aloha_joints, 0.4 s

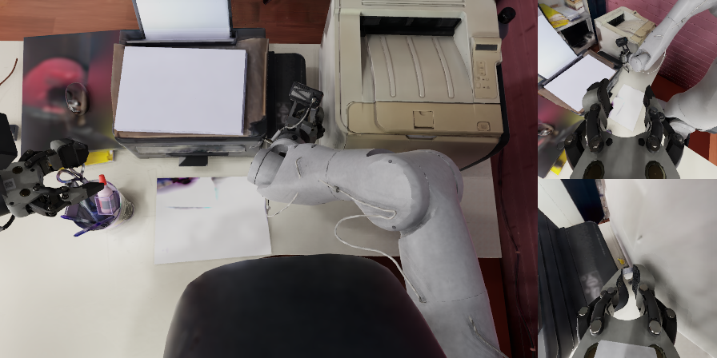R joints 17 -99 -60 -78 126 38 -63, 555 -120 142, 76 -42 -50, -46 -89 5, 16. L joints 103 -25 -134 -116 -27 -41 -67, 344 272 457, 38 -85 -36, -88 -46 16, 55. Camera 188 5 1017, 23 -1 -97, -4 -100 0
[1.798, -0.438, -2.330, -2.018, -0.477, -0.712, -1.167, 0.46, 0.293, -1.728, -1.042, -1.369, 2.206, 0.661, -1.102, 0.13]

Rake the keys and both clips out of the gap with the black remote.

[1.798, -0.438, -2.330, -2.018, -0.477, -0.712, -1.167, 0.46, 0.282, -1.726, -1.047, -1.338, 2.182, 0.662, -1.071, 0.00]
